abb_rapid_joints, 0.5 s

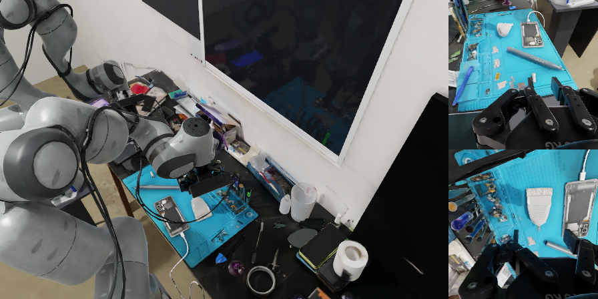R joints -29 -24 64 -159 48 145 -80, 342 -111 128, 6 13 -99, -96 27 -2, 72. L joints -97 -10 113 -157 -48 121 -24, 296 205 100, -17 -80 -57, -98 21 0, 33. Camera -3 -650 1057, 42 50 -76, 77 -64 0
T_ROB_R: MoveAbsJ [-28.9,-24.4,63.9,-159.1,48.4,144.9,-80.4], vmax, fine, tool0;
T_ROB_R: g_MoveTo 72.0;
T_ROB_L: MoveAbsJ [-97.4,-10.0,112.6,-157.3,-47.6,121.3,-23.5], vmax, fine, tool0;
T_ROB_L: g_MoveTo 33.2;

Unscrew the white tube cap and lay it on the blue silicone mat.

Stop;
